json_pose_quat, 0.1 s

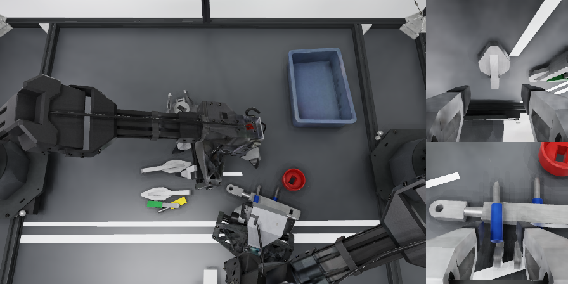R -79 -101 39, 69 -21 -70, -30 -96 -1, 28. L 22 71 38, -13 71 -69, -99 -16 1, 46. Camera -130 -14 704, 29 1 -96, 0 -100 -1
{"right": {"position": [-0.079, -0.101, 0.039], "rotation": [0.056, 0.911, -0.139, 0.384], "gripper": 0.028}, "left": {"position": [0.022, 0.071, 0.038], "rotation": [0.249, -0.699, 0.597, 0.303], "gripper": 0.046}}

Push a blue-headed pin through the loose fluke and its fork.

{"right": {"position": [-0.080, -0.099, 0.030], "rotation": [0.060, 0.910, -0.136, 0.387], "gripper": 0.027}, "left": {"position": [0.021, 0.082, 0.021], "rotation": [0.254, -0.698, 0.596, 0.307]}}
